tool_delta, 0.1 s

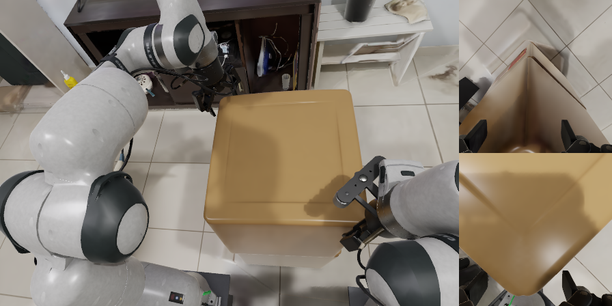R 181 667 166, -14 98 15, 78 1 63, 89. L -130 666 544, 15 98 -14, 76 -3 64, 89. Camera 1030, -15 86 49, 99 17 0

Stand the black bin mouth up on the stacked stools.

R492503448499502499500 L577478499500500496500
